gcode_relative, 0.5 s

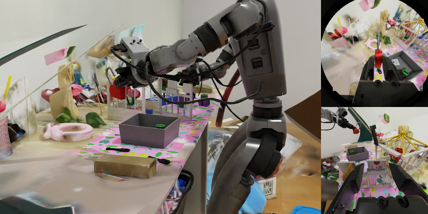R 243 -88 117, 47 88 -9, 88 -48 -3, 57. L 284 314 186, 77 -49 -42, -54 -84 0, 16. Camera -66 1226 368, 26 -94 -24, -96 -26 0

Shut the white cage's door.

T1 G91 G1 X-14.2 Y-13.0 Z-9.7 A-3.0 B1.1 C-6.1 S41.0
T2 G91 G1 X0.0 Y0.0 Z0.0 A0.0 B0.0 C0.0 S0.0
